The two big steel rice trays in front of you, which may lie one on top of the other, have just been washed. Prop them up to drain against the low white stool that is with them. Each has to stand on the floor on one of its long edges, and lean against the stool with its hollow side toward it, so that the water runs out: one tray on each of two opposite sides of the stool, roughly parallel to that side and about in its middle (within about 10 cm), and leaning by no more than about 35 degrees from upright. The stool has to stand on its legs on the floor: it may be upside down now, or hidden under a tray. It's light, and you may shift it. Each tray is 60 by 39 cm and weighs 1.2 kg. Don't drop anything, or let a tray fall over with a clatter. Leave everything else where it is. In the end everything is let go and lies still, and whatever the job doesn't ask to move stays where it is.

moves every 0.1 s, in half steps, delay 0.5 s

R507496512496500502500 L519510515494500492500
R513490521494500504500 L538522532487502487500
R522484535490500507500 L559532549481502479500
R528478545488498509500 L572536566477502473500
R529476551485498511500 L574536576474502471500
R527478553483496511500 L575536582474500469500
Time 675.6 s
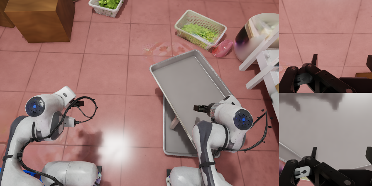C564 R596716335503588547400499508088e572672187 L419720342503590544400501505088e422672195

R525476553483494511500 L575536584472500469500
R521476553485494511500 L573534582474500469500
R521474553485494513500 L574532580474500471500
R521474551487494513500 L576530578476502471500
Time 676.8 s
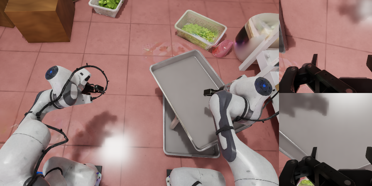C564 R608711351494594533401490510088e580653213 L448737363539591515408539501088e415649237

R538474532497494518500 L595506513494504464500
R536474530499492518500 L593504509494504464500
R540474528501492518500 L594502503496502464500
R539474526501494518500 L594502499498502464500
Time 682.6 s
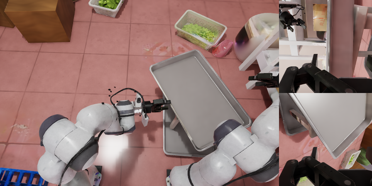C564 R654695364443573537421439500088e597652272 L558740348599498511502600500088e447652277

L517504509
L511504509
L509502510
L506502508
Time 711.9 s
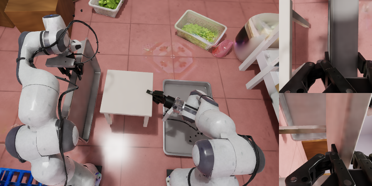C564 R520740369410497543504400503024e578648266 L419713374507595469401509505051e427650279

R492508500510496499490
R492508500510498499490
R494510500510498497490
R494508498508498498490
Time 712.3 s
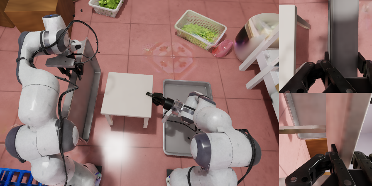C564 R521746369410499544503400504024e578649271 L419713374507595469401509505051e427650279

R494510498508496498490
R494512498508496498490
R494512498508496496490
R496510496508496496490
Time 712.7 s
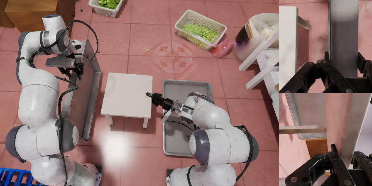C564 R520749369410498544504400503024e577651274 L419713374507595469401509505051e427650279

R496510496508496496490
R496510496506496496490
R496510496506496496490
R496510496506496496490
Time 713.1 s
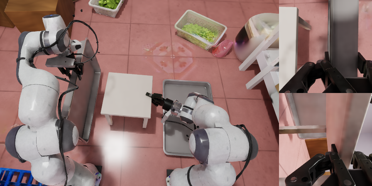C564 R520749369410497544504400503024e577651275 L419713374507595469401509505051e427650279

R496508496504496496490
R496506496
R496504496
R498504494
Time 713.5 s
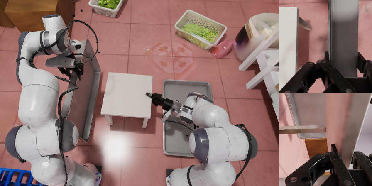C564 R520750369410497544504400502024e577651275 L419713374507595469401509505051e427650279

R498504494
R498504494
R498504494
R498504494
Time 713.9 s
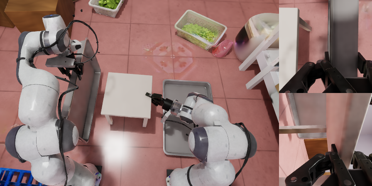C564 R520750370410497543504400500024e577652277 L419713374507595469401509505051e427650279

R500504494
R500504494
R500504494500500498539
R498502494500500500539
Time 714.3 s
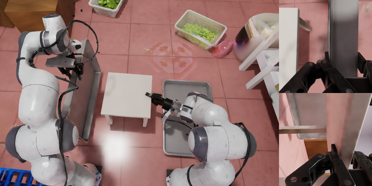C564 R520750370409497542503400500023e577652277 L419713374507595469401509505051e427650279

R498502494500500500539
R502504496500502498529
R524508491498502498517 L514504499500500504490
R545508482498504498505 L532510498500500508490
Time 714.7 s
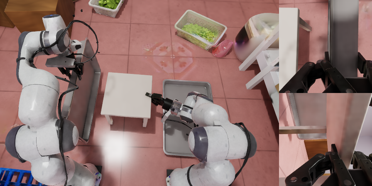C564 R520750370409497542503400500023e577652277 L419714374507595469401509505051e427650279

R573510472498504496500 L544514498501500512490
R592506467498504496500 L552516495501502514490
R604502462500506496500 L552516491501502516490
R582496470500506498500 L534512490501502512490
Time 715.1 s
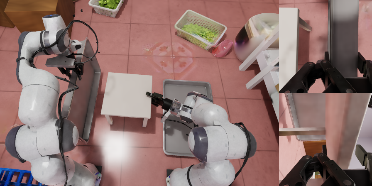C564 R519750369409496541504400499059e577652277 L419714374507595469401509505051e427650279

R581496472500506494500 L527508489503502512490
R581498474499504490500 L523506487503502510490
R591500475499502486500 L525506487503502512490
R575498482499504488500 L519504485503502510490
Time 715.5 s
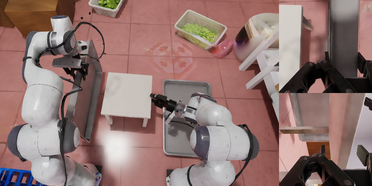C564 R527752366408499540501400500062e579651276 L425715375503595469400505505051e428650279

R579500486497506486500 L515508485502502508490
R584504490497504484500 L509512485502502508490
R594508489495504480500 L505518486502500508490
R580504496495504484500 L501514484502500508490
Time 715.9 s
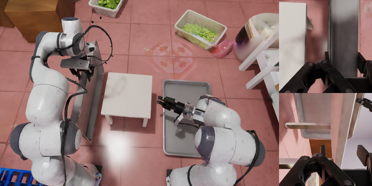C564 R539753363408503540497400500062e583651274 L431718375499595469400501506051e430650279

R584504499495506484500 L501512484502500506490
R586506499493504482500 L499510484502502506490
R596508499493504478500 L499510484502502506490
R580504502493504482500 L499508484502502506490
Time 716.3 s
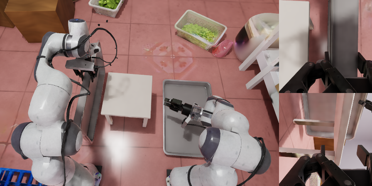C564 R550754360409509540490401499062e585650270 L435720375496595469400498507051e431650278

R584502503493506482482 L499506484
R588506501493506482482 L501506484
R598508499493506480483 L501508484502500506490
R582504502493506484500 L499504484502500506490
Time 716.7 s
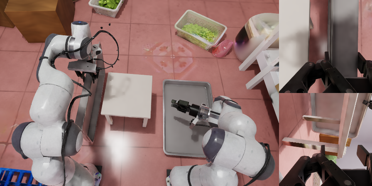C564 R562756358410517540481402498062e587649268 L436723375495595469400496506051e431650278

R586506501493506484500 L501504484502500508490
R588508501491504482500 L503502484502502508490
R600512499491504478500 L505502486502502508490
R582510502491504482500 L503500486502502508490
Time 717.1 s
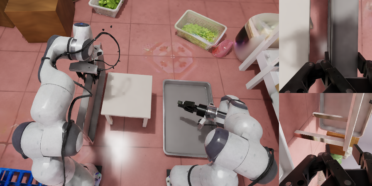C564 R574757358412525540472404498045e589649267 L436725375494595469400496506051e431650278

R586512503493506482500 L505498486502502508490
R590516501493506482500 L507498486503500510490
R600520501493504480500 L511498485503500510490
R584518501491504484500 L509498485501502510490
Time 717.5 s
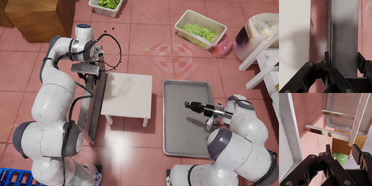C564 R585758356414533539463407499044e590649266 L438726375493595469400494506051e432650278

R590522503491504484500 L515498485501502510490
R594528503491504482500 L521500485501502512490
R606532502491504480500 L527500485501500514490
R588530505491504484500 L521500485501500512490
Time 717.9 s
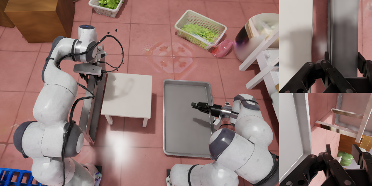C564 R597758355418542540454411499044e592649265 L440727375491595469400492506051e432650278

R590532505493504484500 L523502485501500514490
R594536503493502482500 L523504487501500516490
R606538500493502478500 L529504486499500518490
R590534501495502482500 L521504489499500516490
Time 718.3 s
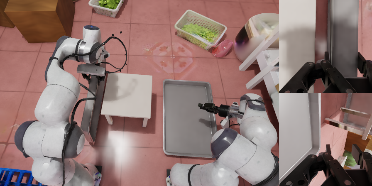C564 R608759354422549540446416500044e593649265 L443727375488595470401489506051e433650278

R590540501495500482500 L523506489499500516490
R594548499495500480500 L526506491499500516490
R604554498495500478500 L530508490497500518490
R586548499497500482500 L524506491497500516490
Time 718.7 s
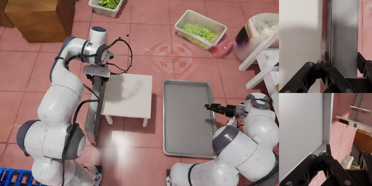C564 R620760354427556539439420502044e595650267 L448727374484594471401485506051e434650278

R584558498497500484500 L526508493497500516490
R582570498495498482500 L528508493497500518490
R588580495495498480500 L532508492497500518490
R572570496495500484500 L524508493497500516490
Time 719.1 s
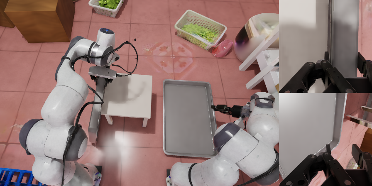C564 R630762353432562539433425503044e596651269 L452727373480594472402481506051e436650278

R562580497495500488500 L528510493497500516490
R552590495497500488500 L530510492497500516490
R548596497497500490500 L532512492497500518490
R540590500500502492500 L530512492497500516490
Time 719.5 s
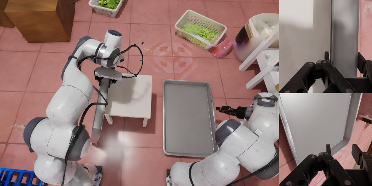C564 R642768352439569539426433503044e599654274 L458728373475593473403476506051e438651279

R534580506500502494500 L520510493497500514490
R531570510502504496500 L508506494497500510490
R527560513502504496500 L500504496496500506490
R525552515504504496500 L496502494496500506490
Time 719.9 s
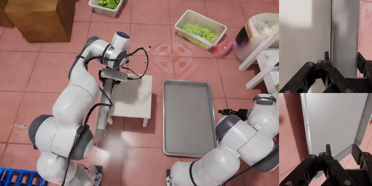C564 R649777350443574537422438503044e602657279 L462729372470592473405470506051e441651281

R523546513504504498500 L496502496496500506490
R523540513504506498500 L496502496496500506490
R521540513502506498500 L496502496496500506490
R521540513502506498500 L496502496
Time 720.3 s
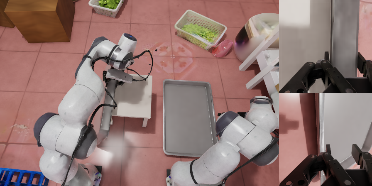C564 R652787348445576535420441503044e605660284 L466730372466590473406467506051e444652282

R519540513 L496504496
R519536513 L494504496
R517532513 L494504498
R517526513504504500500 L494504498
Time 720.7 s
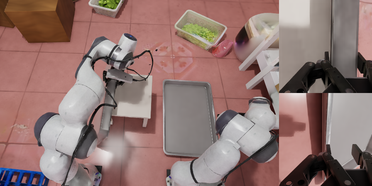C564 R653790348446577535419442503044e606662286 L466730372466590473406466506051e444653282

R515524513504504500500 L494504498
R515522513504504500500 L494504498
R515522513504506500500 L494504498
R513520509 L494504498
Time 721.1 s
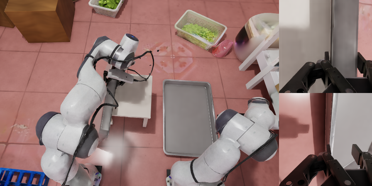C564 R654793348447578534418443504044e607663287 L466730372464589472407464507050e445653283

R508516506 L494504498
R504508502 L496504498
L496504498
R500496502 L498504498
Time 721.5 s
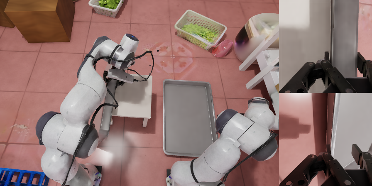C564 R654794349447577535418443504044e607664288 L466730372464589472407464507050e445653283

R498494500 L498504498
R498494500 L498504498
R496494498 L500504498
R496494498 L500504498
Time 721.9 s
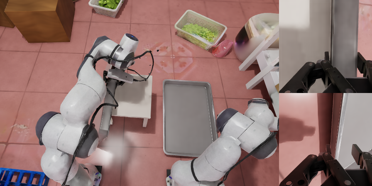C564 R656797349448577537418442505044e609666289 L466730372464589472407464506050e445653283

R496494498 L500504498
R496494498 L500504498
R496494498 L500504498
R496494498 L500504498
R496494498 L500504498500500498538
R496494498 L500504498500500498538
R496496498 L500504498500500498538
R496496498 L500504500500500498532
R496498496 L506496504502500498519
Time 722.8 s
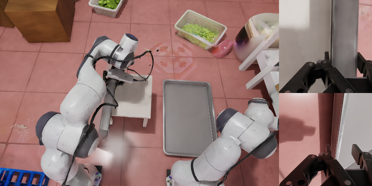C564 R656797350448577537418443504044e609666290 L466730372464589472407464506050e444653283

R496500496 L510492507504502496507
R496500496 L510492507
L510492507
L508492504
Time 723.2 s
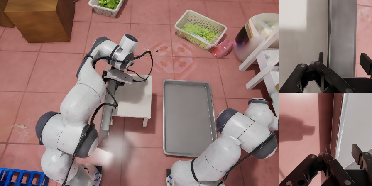C564 R656796350448577537418443504044e609666289 L465731371463588470407463506075e444653283

L508494502
L506498500
L506500500
L504502500
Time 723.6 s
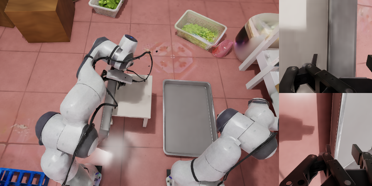C564 R656796350448577537418443504044e609665289 L464731371463588471407464506088e444653283

R494510504 L510482505
R488518509 L519462513
R485524511 L525436519
R485526513 L529420522
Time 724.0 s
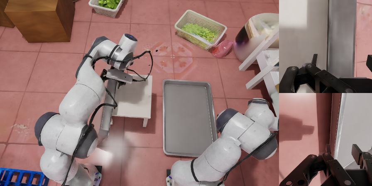C564 R655796349448577537418443504044e609665289 L465730372464589472407464506088e444653283

R487528513 L532414528
R495524510 L525442527
R495526510 L501454520498498496500
R495528510 L475460511502498492500
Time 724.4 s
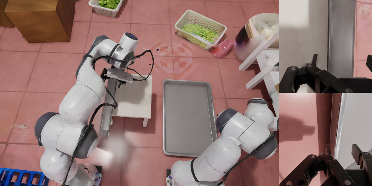C564 R655796350448577537418443504044e609665289 L466729372464590473407465507088e444653283

R495532512 L454456504501498490500
R493536512 L429454492505498486500
R493538514 L415458481507498484500
R493542514 L404464471509500481500
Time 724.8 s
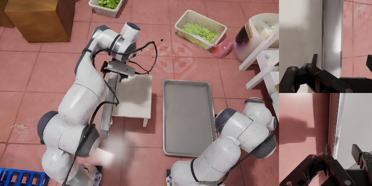C564 R652799351448577537418443505044e608665290 L469714374465590475406465507088e445653284

R499538512 L426484472507500486500
R501536510 L426490468507500486500
R502534508 L422494468507502488500
R503532510 L412492471509502485500
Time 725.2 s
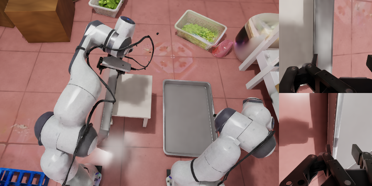C564 R650800352448577537418443505044e608665290 L464707376468592478405469506088e443653282

R502530508 L429496476507502490500
R504528508 L423492474509502489500
R506526506 L420490472509502489500
R506524506 L410486473511502489500
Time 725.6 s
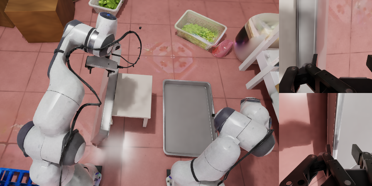C564 R648802353448577537418443506044e608666291 L453701373476595482403477504088e434649274

R506524506 L427492476510502491500
R506524506 L423490474510502491500
R506524506 L421488474512502491500
R506518506 L417488474511502489500
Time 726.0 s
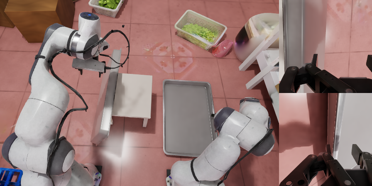C564 R648803353448577537418443506044e608666292 L442699371483598486401484504088e426647266

R508510508 L429492478510502491500
R509502510 L435492479508502494500
R504496508 L445496481508502494500
R502494504 L451496485508500496500
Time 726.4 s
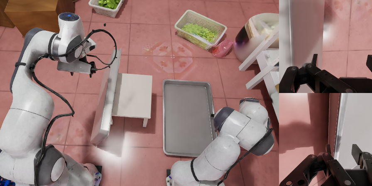C564 R648804353448577537418443505044e608667292 L432695368489599491401490504088e420646259

R498494500 L455498488506500496500
R496494498 L461500488
R496494496 L467502490504500498500
R496494496 L472502492
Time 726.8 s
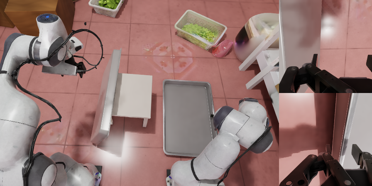C564 R649807354448577537418443505044e609669294 L422692365495600495400495505088e415647252

R496494496 L472502492504500500500
R496496496 L472502492504500498500
R498496496 L472502492
R498496496 L477504491
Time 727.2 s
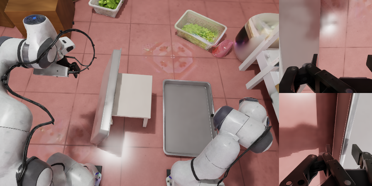C564 R649807354449577537418443504044e609669294 L417691364498600498400498505088e413647249

R500496496 L484506493
R500496496 L490508495
R500496496 L492508494
R498496498 L492508494
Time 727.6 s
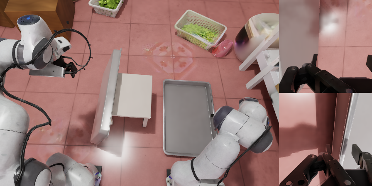C564 R649806354448577537418443504044e609669294 L414690363500600499400500505088e412648248

R498496498 L492506494
R498496498 L492504496
R498496498 L494500496
R498496498
